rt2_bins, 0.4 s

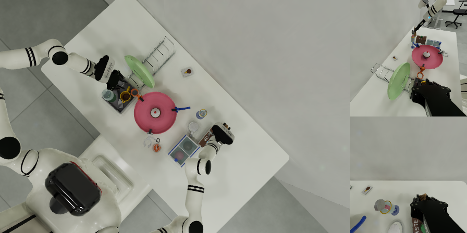R 564 -259 119, 64 -2 -77, -1 -100 1, 24. L 386 205 192, 23 -49 -84, -92 -38 -3, 22. Camera 368 -105 1354, 6 4 -100, 68 -73 1

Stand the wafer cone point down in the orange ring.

0 123 131 133 135 128 125 217 126 126 129 125 127 128 40
